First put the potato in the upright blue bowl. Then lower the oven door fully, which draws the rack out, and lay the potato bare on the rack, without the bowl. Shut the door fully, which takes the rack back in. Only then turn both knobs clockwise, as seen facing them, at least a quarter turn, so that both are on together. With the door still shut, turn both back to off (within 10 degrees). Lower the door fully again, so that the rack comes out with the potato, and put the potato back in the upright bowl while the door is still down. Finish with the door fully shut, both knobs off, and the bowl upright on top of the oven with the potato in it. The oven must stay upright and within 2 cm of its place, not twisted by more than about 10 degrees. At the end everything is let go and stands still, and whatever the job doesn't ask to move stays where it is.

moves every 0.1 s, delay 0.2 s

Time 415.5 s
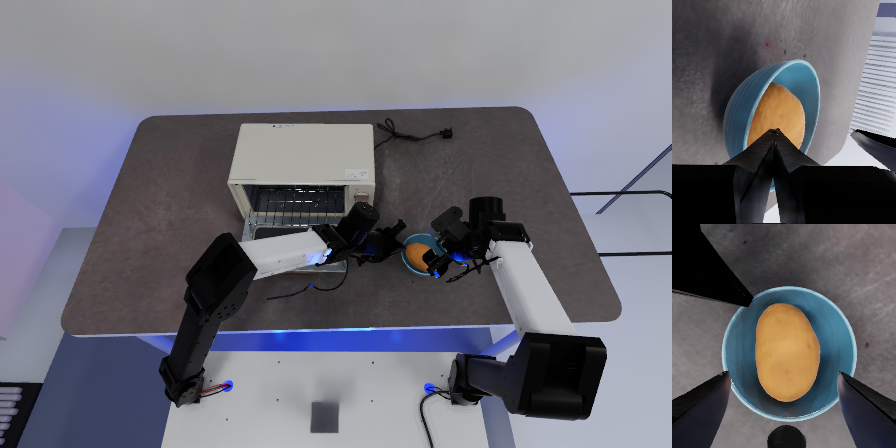C557 R555691346469587538577500563069 L540697352580557519555418515000

hold
R497514504500496500500 L503505502
R494527509500493500500 L507510504
R491534511501491500500 L509512505
R490532513502491501500 L510510505
R489526512502494501500 L507504504
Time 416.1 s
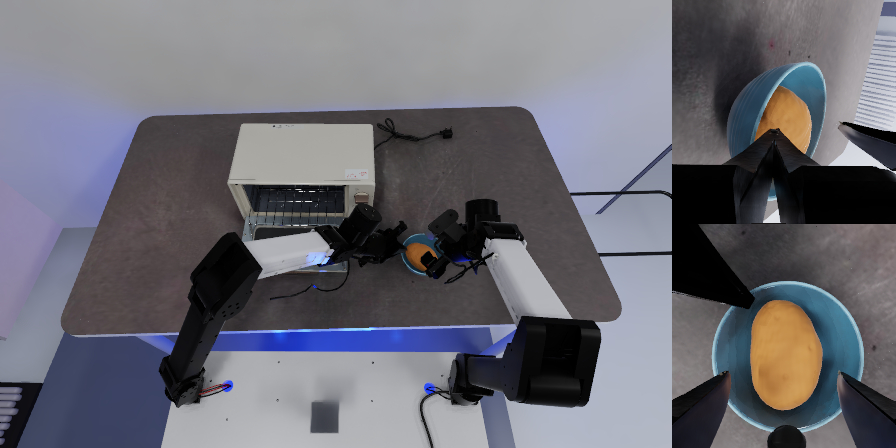C557 R554699348467588535574501567069 L542701353580557518555418515000

R490521510501497501500 L503501502
R493511506501499500475
R497504503501500500475
R499501500500500501484
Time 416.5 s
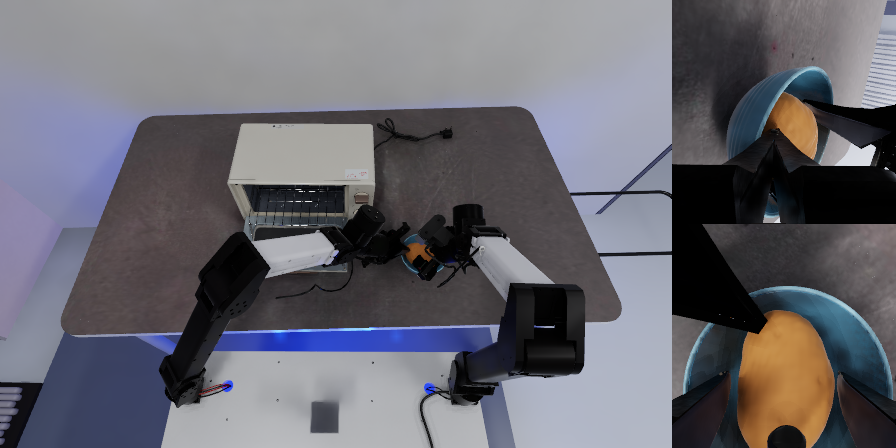C557 R551707351465587534570500571065 L543702353580557518555418514000

R499501499500500501485
R498501499500500501485
R499494499
R500488498
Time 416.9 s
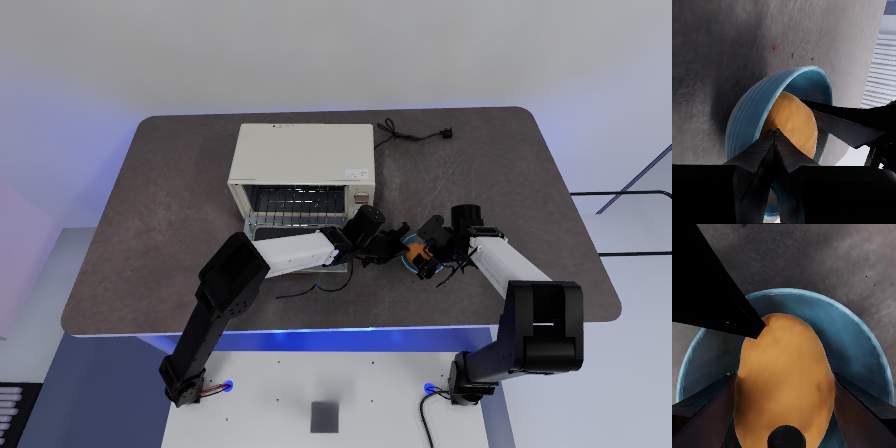C557 R551707352465587535570500571059 L543702353580557519555418514000

R500476497 L494493499
R499467497 L485488498
R498455497 L476481496
R500450495 L472473494
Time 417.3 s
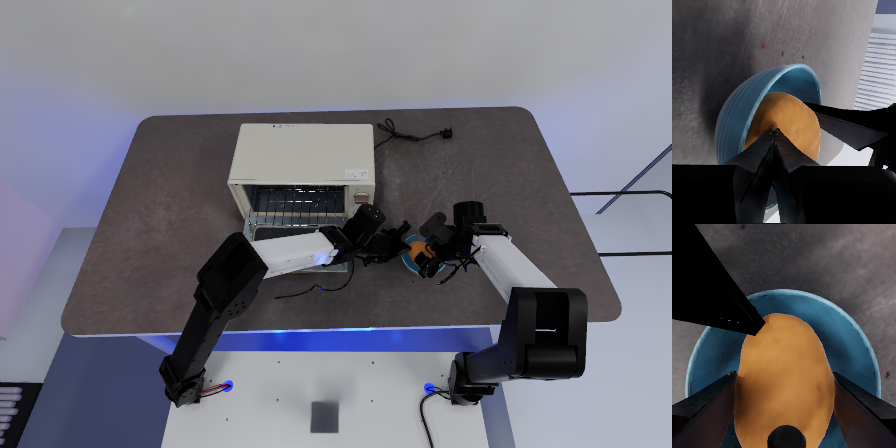C557 R552700352466587535571499570059 L542698353581556519554417514000

R501469494 L482478496
R500490494 L493490498
R500501495 L498502497
L499501498
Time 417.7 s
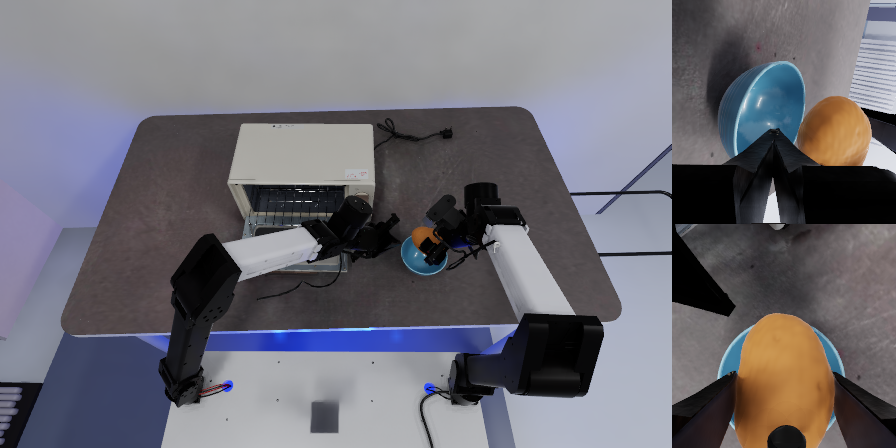C557 R552688351465587536571500571059 L535691352580556520554417515000

L499501498
hold
hold
hold
